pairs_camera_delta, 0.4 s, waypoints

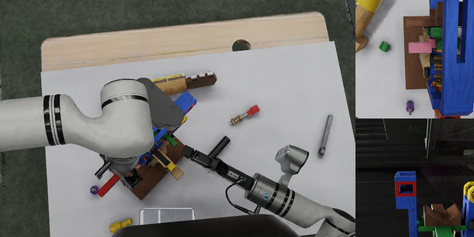R 23 70 804, -89 -46 7, -1 18 98, 34. L -113 108 776, -16 35 92, 71 69 -14, 34. Camera 1018, 0 -19 -98

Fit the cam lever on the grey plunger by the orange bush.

R: position x=+0 y=+0 z=+0 grip=+1 | L: position x=+4 y=-12 z=-36 rotation rx=+3.4 ry=+2.7 rz=-0.4 grip=+1
